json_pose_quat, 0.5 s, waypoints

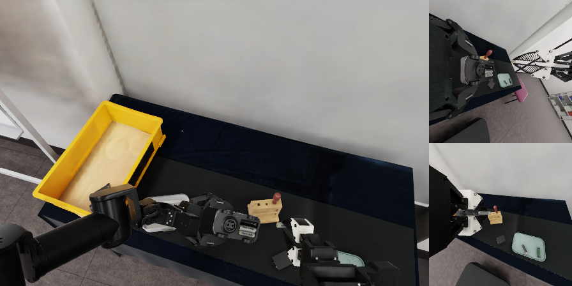R 473 -87 257, 56 27 -78, -77 -18 -61, 13. L 452 61 193, 29 -79 -53, -90 -5 -43, 76. Camera 179 20 1058, 51 17 -84, 31 -95 0
{"right": {"position": [0.473, -0.087, 0.257], "rotation": [0.291, -0.752, 0.571, -0.152], "gripper": 0.013}, "left": {"position": [0.452, 0.061, 0.193], "rotation": [0.162, 0.563, -0.670, 0.455], "gripper": 0.076}}

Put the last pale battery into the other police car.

{"right": {"position": [0.454, -0.004, 0.220], "rotation": [0.353, -0.671, 0.637, -0.138], "gripper": 0.000}, "left": {"position": [0.452, 0.061, 0.194], "gripper": 0.036}}
